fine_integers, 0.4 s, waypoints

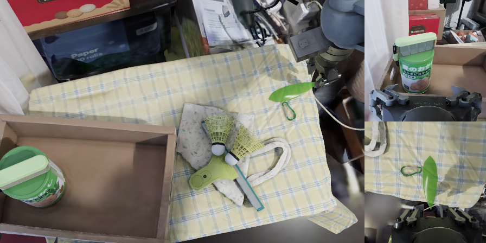R 523 -312 39, 0 -5 -100, 99 10 0, 31. L 304 328 143, 79 -22 -58, -27 -96 1, 103. Camera 172 68 1098, 29 -6 -96, -22 -98 0
52296,-31156,3877,20796,23039,-531,3117,30406,32823,14261,26550,-3534,13754,10320

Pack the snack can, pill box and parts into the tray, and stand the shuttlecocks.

52241,-31273,1016,20817,23033,-536,3087,30406,32823,14261,26550,-3534,13754,10320
